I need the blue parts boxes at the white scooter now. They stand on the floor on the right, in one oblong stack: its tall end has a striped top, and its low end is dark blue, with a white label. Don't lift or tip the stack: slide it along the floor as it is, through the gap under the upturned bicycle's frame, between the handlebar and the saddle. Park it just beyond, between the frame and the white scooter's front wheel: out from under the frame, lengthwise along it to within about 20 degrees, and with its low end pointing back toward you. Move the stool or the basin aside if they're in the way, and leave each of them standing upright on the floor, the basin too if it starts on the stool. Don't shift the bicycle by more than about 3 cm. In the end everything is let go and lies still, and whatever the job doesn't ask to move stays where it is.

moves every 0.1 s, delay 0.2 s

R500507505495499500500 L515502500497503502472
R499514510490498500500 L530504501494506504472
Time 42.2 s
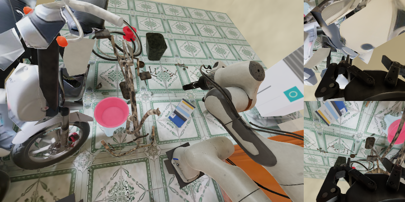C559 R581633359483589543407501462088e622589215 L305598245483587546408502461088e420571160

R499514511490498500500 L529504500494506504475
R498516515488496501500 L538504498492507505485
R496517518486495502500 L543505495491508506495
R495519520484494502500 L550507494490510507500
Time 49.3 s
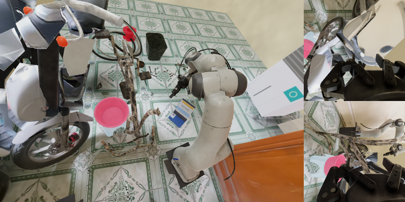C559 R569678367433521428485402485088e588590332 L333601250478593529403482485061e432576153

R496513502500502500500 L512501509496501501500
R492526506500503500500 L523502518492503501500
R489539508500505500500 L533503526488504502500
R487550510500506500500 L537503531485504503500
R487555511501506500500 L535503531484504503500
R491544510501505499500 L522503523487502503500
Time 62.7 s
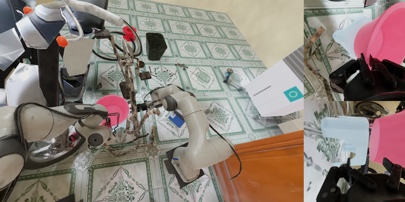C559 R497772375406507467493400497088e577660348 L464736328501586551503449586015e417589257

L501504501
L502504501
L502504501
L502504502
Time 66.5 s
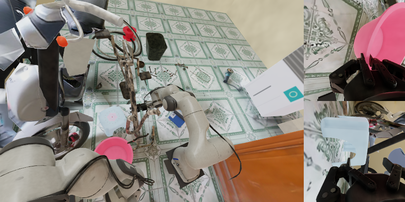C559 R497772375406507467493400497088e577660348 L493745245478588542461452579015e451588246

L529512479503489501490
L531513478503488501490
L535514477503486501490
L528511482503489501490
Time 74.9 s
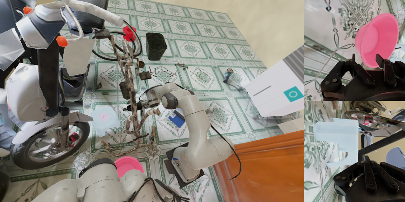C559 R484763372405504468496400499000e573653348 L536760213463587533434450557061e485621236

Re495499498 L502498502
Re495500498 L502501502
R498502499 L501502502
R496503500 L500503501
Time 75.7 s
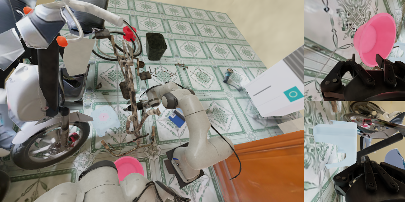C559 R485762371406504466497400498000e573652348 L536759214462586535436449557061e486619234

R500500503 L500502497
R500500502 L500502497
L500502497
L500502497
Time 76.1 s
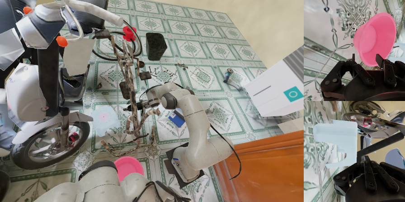C559 R485762372406504467496400498000e572652348 L536759214462586535436449557061e486619234

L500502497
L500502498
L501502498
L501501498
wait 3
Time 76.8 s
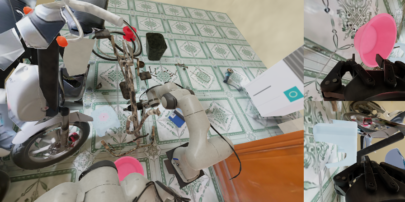C559 R485762372406504467496400498000e572652348 L536759213462586534436449557061e486620235

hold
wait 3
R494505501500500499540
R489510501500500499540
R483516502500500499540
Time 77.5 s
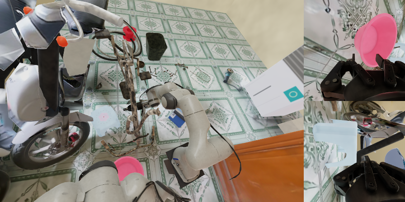C559 R485762372406504467496400498004e572652347 L536759213462586534436449557061e486620235

R479521502500500498540
R477526502499500497540
R476528503499500497540
R476529505499500496540
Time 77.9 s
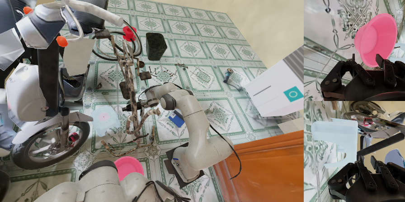C559 R481763372406504466497400497034e571654347 L536759213462586534436449557061e486620235

R476529506499501496540
R474528505499501496532
R472526504499501497524
R469522501499502497515
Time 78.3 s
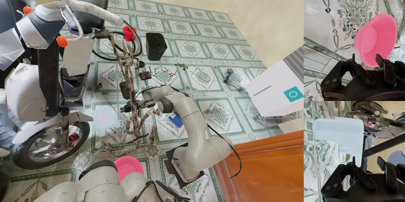C559 R476768372407505465496400496068e568660344 L536759213462586533436449557061e486620235

R467520498499502497507
R466517496499502497500
R466515495499502497500
R473513497499502497500
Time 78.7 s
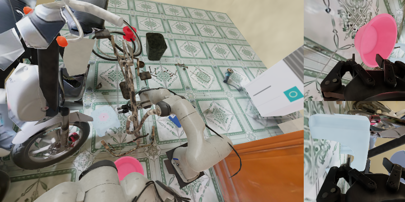C559 R467772370407506464496400496088e564666341 L536759213462586533436449557061e486620235

R479512500499502497500
R488512503499502497460
R494511506499502497460
R497511506499503497460
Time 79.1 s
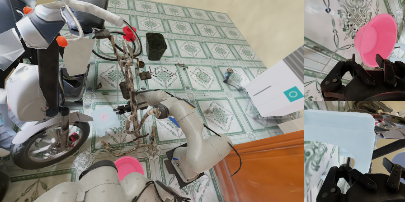C559 R460772367407506464495400496086e562668339 L536759213462586533436449557061e486620235

R498511506499503497460
R497509505498502498460
R497507505498502498460
R497505504499502499460
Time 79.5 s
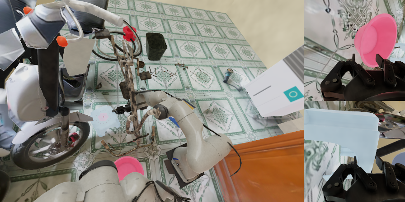C559 R460774368407507464494400496049e562669339 L536759213462586533436449557061e486620235

R498505503499502499460
R499505503499501499460
R500504502
R501504502
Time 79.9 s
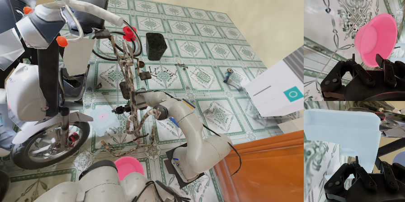C559 R459774368406506465494400497049e562671338 L536759213462586533436449557061e486620235

R502504501
R502504500
R507496501
R511488503
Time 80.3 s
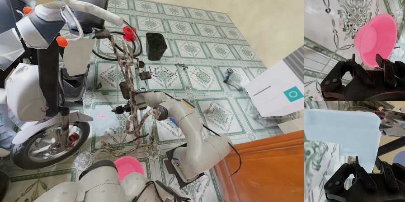C559 R458774369406506466494400498049e562671338 L536759213462586533436449557061e486620235

R517479505500500500490
R521470506500500501490
R524462504
R524455501500498503490
R518457496500497504490
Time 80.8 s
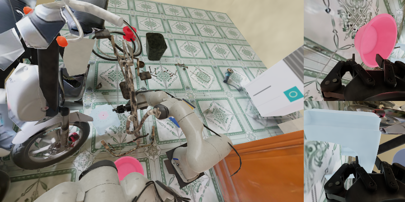C559 R462773373405507468493400499049e563668340 L536759213462586534436449557061e486620235

R513462491500496504490
R509468487501496504490
R507473484501495505490
R506475485501495505490
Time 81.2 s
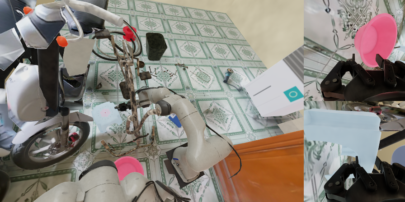C559 R465769375405508470492400499049e565663342 L536759213462586534436449558061e486620235

R506475487501496505490
R506476489500496504490
R506481490499497503490
R506490490498498501490
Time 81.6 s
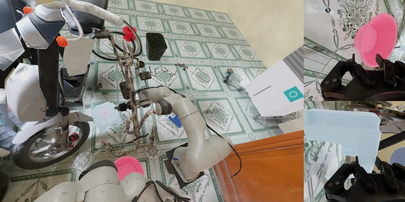C559 R465765374406506468495400497049e565660343 L536759213462586534436449558061e486620235

R505498491
R503504492
R501505495
R499504499
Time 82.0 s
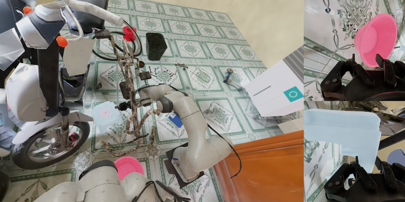C559 R466761372406504466496400498049e565656344 L536759213462586534436449557061e486620235

R498502502
R497501504
R497501504
R497501504
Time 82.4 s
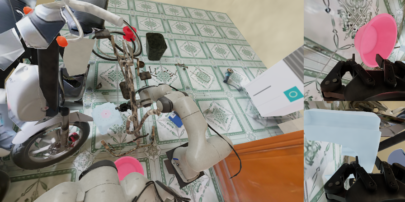C559 R467762371406505465496400499049e565656344 L536759213462586534436449557061e486620235

R497501504
R497501503
R498502502
R498503501
R498503500
R498503500
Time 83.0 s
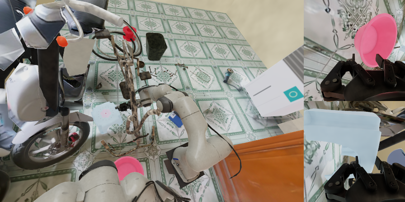C559 R467762371406504466496400498049e565656344 L536759213462586534436449557061e486620235

R498502500
hold
hold
hold
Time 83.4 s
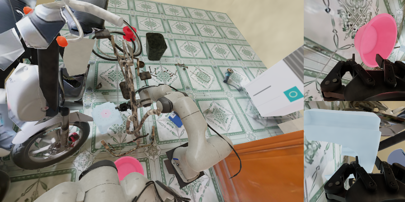C559 R467763371406504466496400498049e565657344 L536759213462586534436449557061e486620235

hold
hold
hold
hold
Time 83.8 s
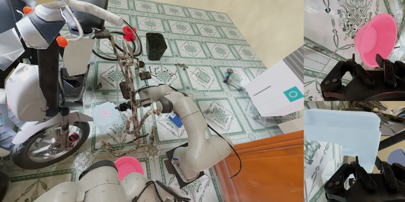C559 R466762372406504466496400499049e565657344 L536759213462586534436449557061e486620235

hold
R514497504500501500490
R528493507500502500490
R542489511500504500490
R552485512500504500490
R558480511501504501490
R545480505502503501490
R544479502502502500490
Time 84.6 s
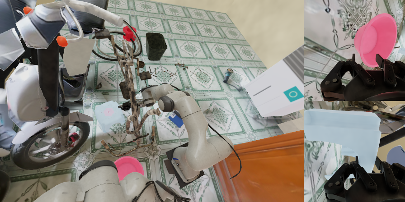C559 R474762376405504469496400500049e569656346 L536759213462586534436449557061e486620235

R544478499502502500490
R549478499
R541480497502501499490
R544479498
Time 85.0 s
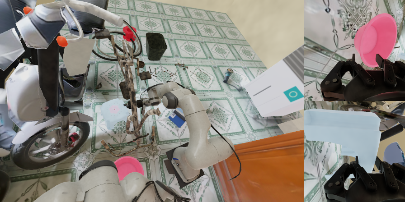C559 R486759380404503473497400500049e574651348 L536759213462586534436449557061e486620235

R546478498502501499490
R551477499502502500490
R542480497
R544479498
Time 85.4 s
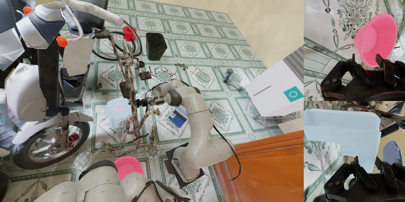C559 R498756383403504476496400500049e580646350 L536759213462586534436449557061e486620235

R546479498502501500490
R550478499502502500490e528470504
R541480497e524473503
R543478498502502500490
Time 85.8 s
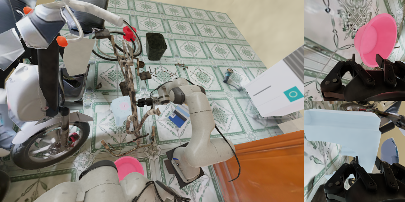C559 R509753386402504480496400500049e585642352 L536759213462586534436449557061e486620235

R545478498502502500490
R549477498502502500490
R540480496
R542479497502503500490
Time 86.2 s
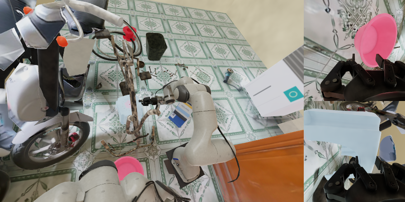C559 R519751389402503483496400501049e591639352 L536759213462586534436449557061e486620235

R543480497502504500490
R548479498502505500490
R540481496502504500490
R542481497502505500490
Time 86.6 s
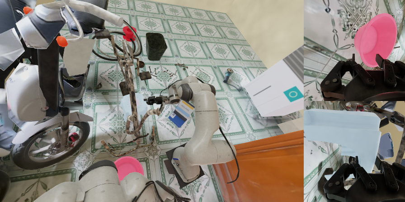C559 R531748392401504488496400501049e596636353 L536759213462586534436449557061e486620235

R544481498502506500490
R548480499502507500490
R539481497502506500490
R541481498502508500490e527478495
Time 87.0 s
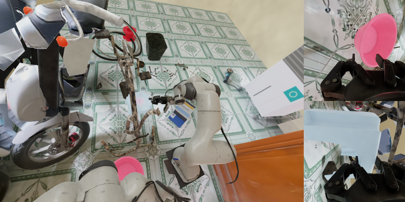C559 R542746395400504495496400501049e602633352 L536759213462586534436449557061e486620235

R542482499502509500490e528478494
R546482500502511500490
R537483498502508500490
R539483499502510500490
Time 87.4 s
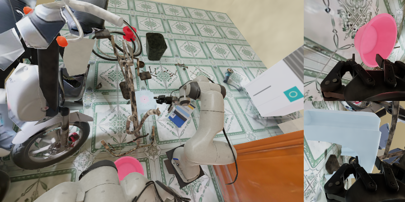C559 R552744398400504502496400501049e608631352 L536759213462586534436449557061e486620235

R541483500502512500490
R545483502502514500490
R537484500502512501490
R539484501502513501490
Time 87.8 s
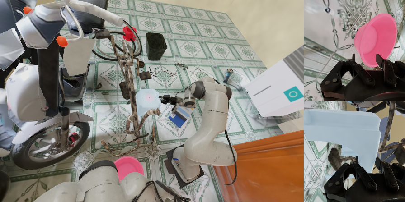C559 R564743400401504512496400502049e614630351 L536759213462586534436449557061e486620235

R541484503502514500490
R545484505502516500490
R536485502502513500490
R538484502502514500490
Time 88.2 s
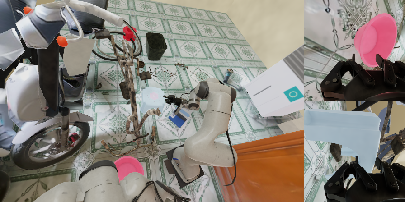C559 R577742404403504526496400502049e620628349 L536759213462586534436449557061e486620235

R540484502502515500490
R545484504502517500490
R536485500502514500490
R539485500502514500490
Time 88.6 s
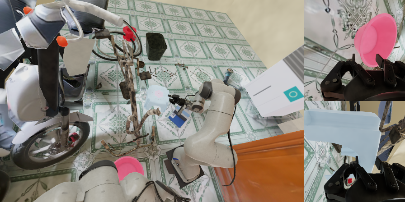C559 R588741407408504539497400503049e625627348 L536759213462586534436449557061e486620235

R541485501502515499490
R545485503502517499490e522482486
R536485500502513499490e519482487
R538486500502514499490
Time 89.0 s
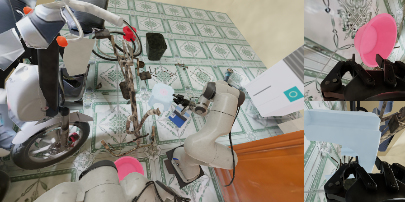C559 R598740410413504549498400503049e629626346 L536759213462586534436449557061e486620235

R540487501502515499490
R544487503501517499490
R534488500501514498490
R536489498501514498490
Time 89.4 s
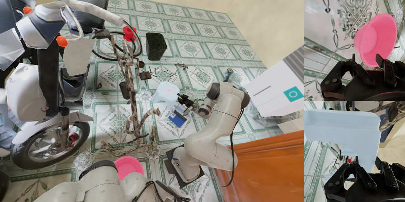C559 R612739413421502562499400502049e635625343 L536759213462586534436449557061e486620235

R539490498500515498490
R545491499500517498490
R536492496500513498490
R538492495499514497490
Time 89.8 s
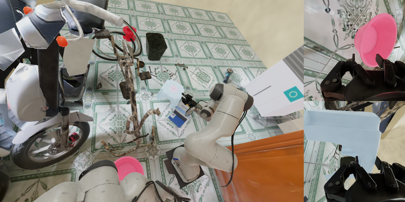C559 R623738415430501572500400502049e639624341 L536759213462586534436449557061e486620235

R541493495499515497490
R546493495499517497490
R536493494499513497490
R538494492498513497490
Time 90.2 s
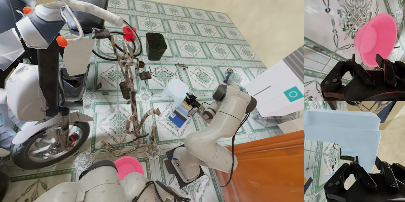C559 R633737416439501579500400501049e642624339 L536759213462586534436449557061e486620235

R541495492498514497490
R546495492498516497490
R536495492498513498490
R538495490498513498490
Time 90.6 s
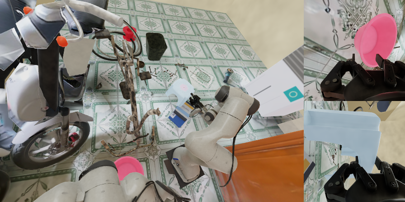C559 R645737417450500586500400501049e645624337 L536759213462586534436449557061e486620235

R540496489497514498490
R546497489497516498490
R536497489497512499490
R538497488497512499490
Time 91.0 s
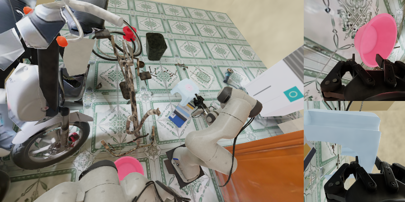C559 R659737416463500593500400500049e648624335 L536759213462586534436449557061e486620235

R540498487497513499490
R547499487497515499490
R537499488497512500490
R538499487497512500490
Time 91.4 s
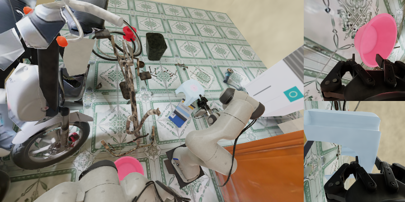C559 R670737415474500597499400500049e651624332 L536759213462586534436449557061e486620235

R541501486497513500490
R547502486496515500490
R537502488497511500490
R539502487497511500490e512494487
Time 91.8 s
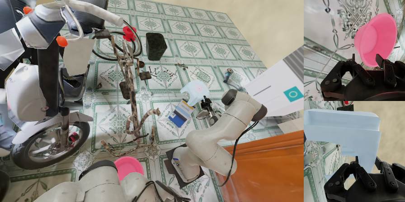C559 R682737412486500599500400500049e654624330 L536759213462586534436449557061e486620235

R542503487497512500490e512496487
R549504487497514500490
R538503489497512500490
R539505490498512501490
